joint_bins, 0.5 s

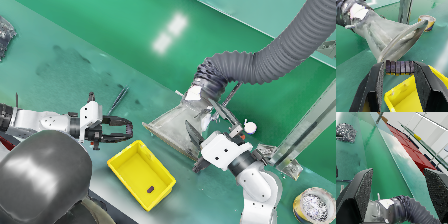R joints -42 -89 20 -7 71 -14 47, 291 -102 344, 37 93 -2, 79 -30 53, 56. L joints -51 94 -79 -44 -69 -17 6, 243 50 170, 59 -76 -25, -78 -63 6, 31. Camera 14 -213 964, 36 24 -90, 55 -83 0

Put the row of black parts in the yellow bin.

128 128 128 128 128 128 128 173 60 34 92 179 160 219 70 74
